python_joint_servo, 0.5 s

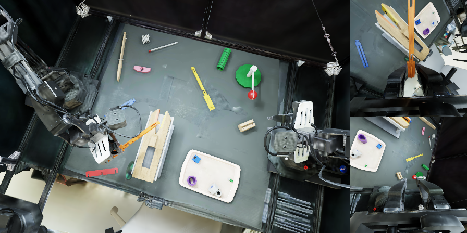R joints 32 -49 33 -31 85 6, 4 -266 309, 27 53 -80, 84 27 46, 23. L joints -37 -15 27 20 56 -91, -169 157 207, -1 -47 -88, -71 -62 34, 23. Camera -204 -40 936, 24 7 -97, 26 -97 0
right.servo_j([0.561, -0.851, 0.577, -0.542, 1.488, 0.109])
right.gripper.move(0.023)
left.servo_j([-0.650, -0.267, 0.478, 0.345, 0.976, -1.584])
left.gripper.move(0.023)

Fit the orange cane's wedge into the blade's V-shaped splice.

right.servo_j([0.607, -0.721, 0.423, -0.594, 1.578, -0.075])
right.gripper.move(0.020)
left.servo_j([-0.537, -0.215, 0.378, 0.440, 0.846, -1.559])
left.gripper.move(0.000)
